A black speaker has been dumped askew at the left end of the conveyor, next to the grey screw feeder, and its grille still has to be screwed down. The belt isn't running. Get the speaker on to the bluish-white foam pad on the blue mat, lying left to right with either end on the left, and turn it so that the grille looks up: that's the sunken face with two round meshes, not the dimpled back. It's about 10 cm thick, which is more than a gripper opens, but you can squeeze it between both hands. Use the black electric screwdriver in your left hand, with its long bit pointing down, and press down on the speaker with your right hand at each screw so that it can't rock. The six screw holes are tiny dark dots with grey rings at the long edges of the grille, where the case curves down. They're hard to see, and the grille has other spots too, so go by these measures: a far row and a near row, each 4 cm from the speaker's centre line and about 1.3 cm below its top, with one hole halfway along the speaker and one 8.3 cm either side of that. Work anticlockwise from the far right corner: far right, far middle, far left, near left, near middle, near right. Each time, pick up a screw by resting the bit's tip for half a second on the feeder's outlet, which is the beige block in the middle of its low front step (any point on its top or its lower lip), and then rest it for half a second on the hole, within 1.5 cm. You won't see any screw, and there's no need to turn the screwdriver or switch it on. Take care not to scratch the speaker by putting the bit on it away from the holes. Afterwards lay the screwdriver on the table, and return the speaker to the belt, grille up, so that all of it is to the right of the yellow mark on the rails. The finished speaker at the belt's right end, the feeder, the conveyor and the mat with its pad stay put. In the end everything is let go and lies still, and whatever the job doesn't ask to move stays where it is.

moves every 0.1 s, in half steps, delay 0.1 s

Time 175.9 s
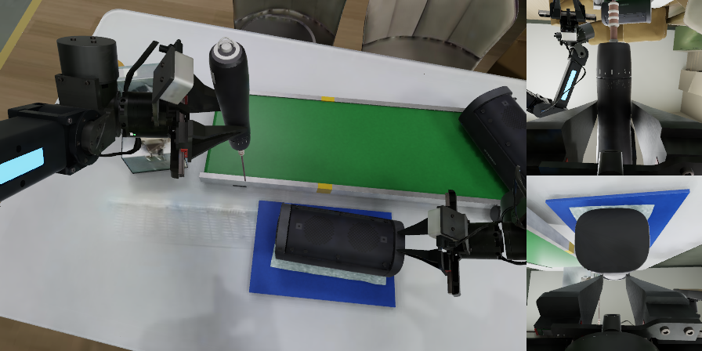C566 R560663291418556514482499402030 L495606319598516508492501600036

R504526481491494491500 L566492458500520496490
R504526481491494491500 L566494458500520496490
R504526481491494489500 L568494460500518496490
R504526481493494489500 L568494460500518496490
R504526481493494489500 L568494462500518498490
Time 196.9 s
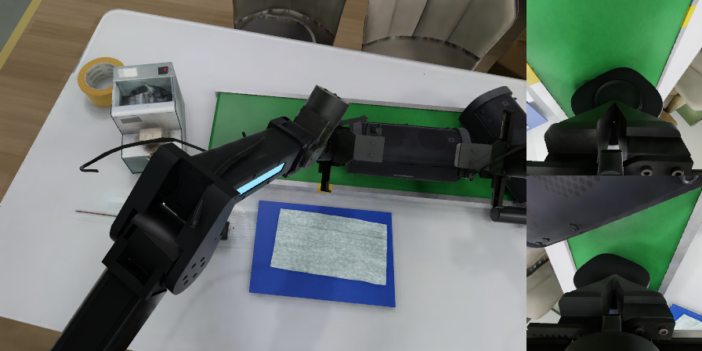C566 R601668335471582549490548413000 L543668342556575535510451587000

R534512496500500500500 L462516506500500502500
R536486480500500498514 L453486493500500502514
R534464462498500498508 L456446485504500498508
R518448464500498498529 L476424487507500495529
R509444475500496500523 L492428485506502495523
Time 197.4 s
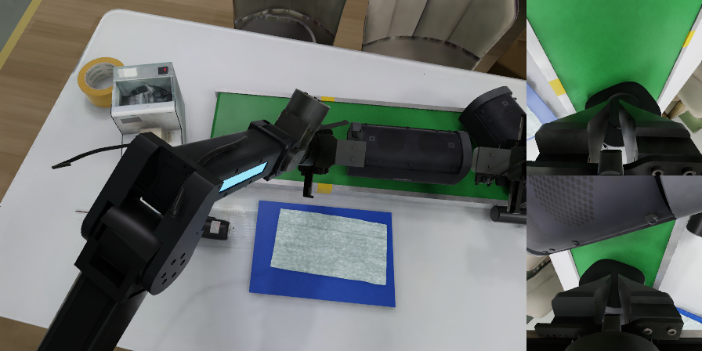C566 R607666332471582549489548413009 L534668339554577534510454588010

R505450477500498500540 L492442483502502498540
R507452475498498500529 L488444481502502498529
R509450477500498500540 L488444481502502498540
R509452475500498500529 L490442483502502498529
R504470483500498500516 L495462491502504498516
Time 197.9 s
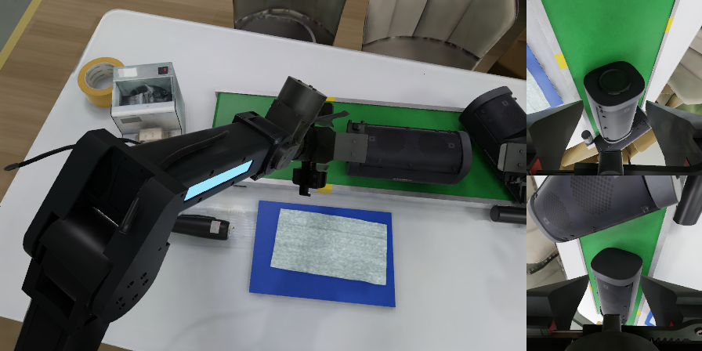C566 R609652327471582549490548413069 L531654334555575536509452587070

R499490494 L500484498
R496504498
R498504500
R498504500
R498504500
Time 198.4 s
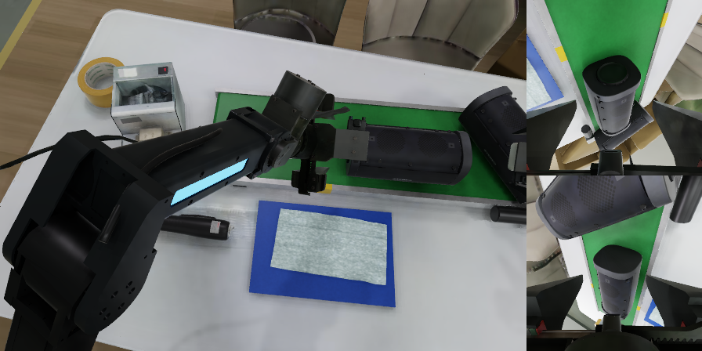C566 R610648325471582549490549413085 L531649333556575535510452587085

R498504500
R498504500
R498504500
R498504500
R498504500
R498504500
R498504500
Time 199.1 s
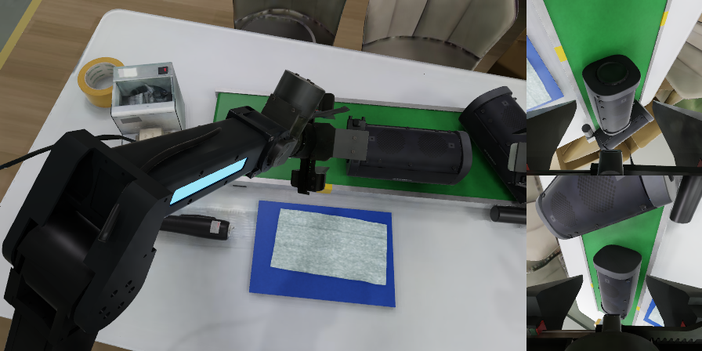C566 R610648325471582549490549413085 L531649333557575535510451587085

hold
hold
hold
hold
hold
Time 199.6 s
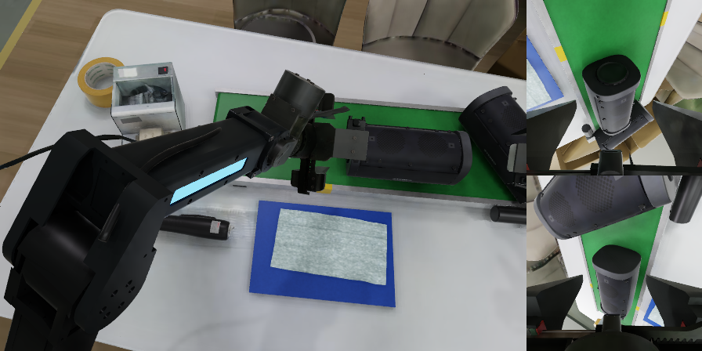C566 R610649324471582549491548413085 L531649333557575535510451587085

hold
hold
hold
hold
hold
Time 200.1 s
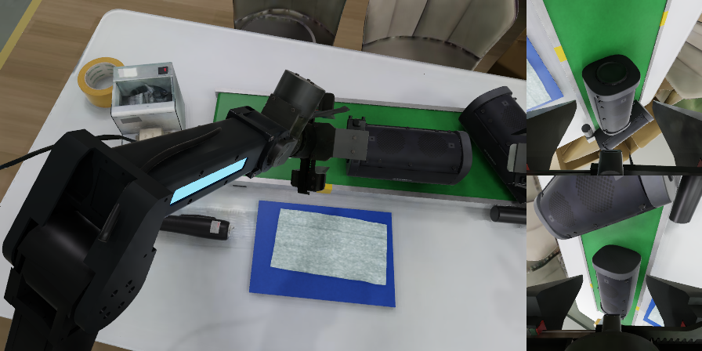C566 R610649324471582549491549413085 L531649333557575535510451587085

hold
hold
hold
hold
hold
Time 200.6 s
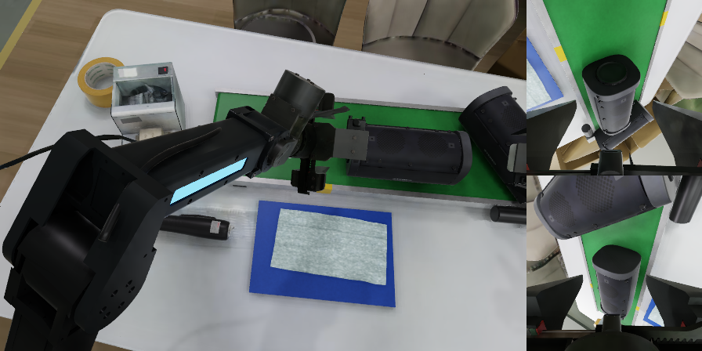C566 R610649324471582549491549413085 L531649333557575535510451587085

done
